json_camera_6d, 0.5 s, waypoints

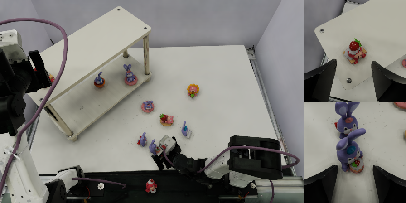R 30 213 957, -67 -37 64, 68 -66 34, 63. L -350 -79 652, -21 -54 82, 97 -20 11, 64. Camera 952, 0 -51 -86
{"right": {"position": [0.030, 0.213, 0.957], "rotation": [-0.298, -0.660, -0.689, 0.676, -0.656, 0.336], "gripper": 0.063}, "left": {"position": [-0.350, -0.079, 0.652], "rotation": [-0.105, -0.819, -0.564, 0.973, -0.202, 0.112], "gripper": 0.064}}

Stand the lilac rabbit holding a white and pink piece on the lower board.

{"right": {"position": [0.002, 0.194, 0.945], "rotation": [-0.205, -0.637, -0.743, 0.658, -0.652, 0.377], "gripper": 0.064}, "left": {"position": [-0.350, -0.081, 0.654], "rotation": [-0.094, -0.828, -0.553, 0.975, -0.190, 0.119], "gripper": 0.064}}
